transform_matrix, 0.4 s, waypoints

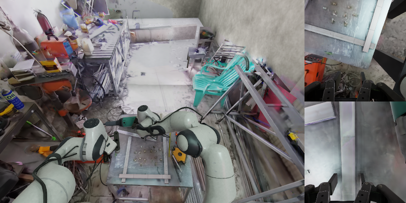R 590 46 16, 0 -1 -100, 97 -23 0, 49. L 323 247 222, 0 0 -100, -97 -26 0, 44. Camera -75 -44 1107, 70 3 -71, 2 -100 -2
right matrix: 0.232 0.973 0.001 0.590 0.973 -0.232 -0.010 0.046 -0.010 0.003 -1.000 0.016; gripper: 0.049
left matrix: 0.261 -0.965 0.001 0.323 -0.965 -0.261 -0.001 0.247 0.001 -0.001 -1.000 0.222; gripper: 0.044

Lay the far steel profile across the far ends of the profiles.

right matrix: 0.231 0.973 0.000 0.590 0.973 -0.231 -0.009 0.046 -0.008 0.002 -1.000 0.016; gripper: 0.009
left matrix: 0.261 -0.965 0.001 0.323 -0.965 -0.261 -0.002 0.247 0.002 0.000 -1.000 0.222
